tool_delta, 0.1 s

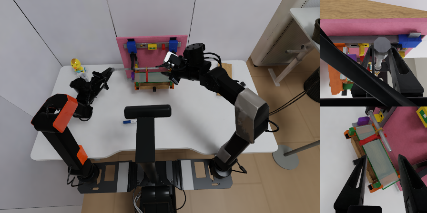R 14 538 491, -70 46 55, 42 -37 83, 40. L -258 630 565, 47 -1 88, -1 -100 0, 19. Camera 806, -1 87 49, 100 1 0

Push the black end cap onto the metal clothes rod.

R478520442494491539501 L488499507499500500488
